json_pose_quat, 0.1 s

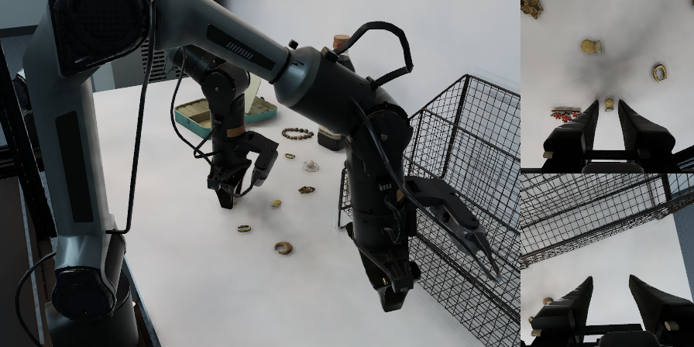R 315 -411 89, 17 -6 -98, -34 -94 0, 59. L 265 -60 14, -1 1 -100, -72 -70 0, 29. Camera -8 -715 507, 38 76 -53, 89 -45 0
{"right": {"position": [0.315, -0.411, 0.089], "rotation": [0.015, 0.981, -0.170, 0.091], "gripper": 0.059}, "left": {"position": [0.265, -0.060, 0.014], "rotation": [0.003, -0.922, 0.388, 0.007], "gripper": 0.029}}

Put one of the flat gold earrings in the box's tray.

{"right": {"position": [0.315, -0.411, 0.090], "gripper": 0.060}, "left": {"position": [0.264, -0.059, 0.005], "rotation": [0.001, -0.922, 0.388, 0.003], "gripper": 0.025}}
